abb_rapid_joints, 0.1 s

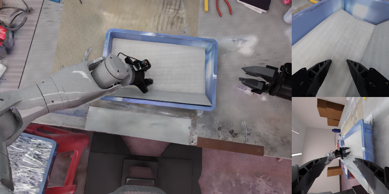R joints -42 -23 2 -59 108 47 69, 404 -289 199, 31 92 -23, -4 -23 -97, 78. L joints 45 -54 -7 -84 -51 32 -2, 432 18 26, 32 -47 -82, -83 -56 0, 44. Camera 150 16 850, 23 0 -97, 10 -99 2
T_ROB_R: MoveAbsJ [-42.2,-23.2,2.5,-58.6,107.6,46.5,68.5], vmax, fine, tool0;
T_ROB_R: g_MoveTo 78.1;
T_ROB_L: MoveAbsJ [44.7,-53.9,-6.6,-84.3,-50.8,32.3,-2.3], vmax, fine, tool0;
T_ROB_L: g_MoveTo 43.6;

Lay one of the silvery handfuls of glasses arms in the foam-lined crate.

T_ROB_R: g_MoveTo 78.8;
T_ROB_L: MoveAbsJ [44.5,-53.8,-6.8,-84.4,-50.9,32.4,-2.3], vmax, fine, tool0;
T_ROB_L: g_MoveTo 44.4;
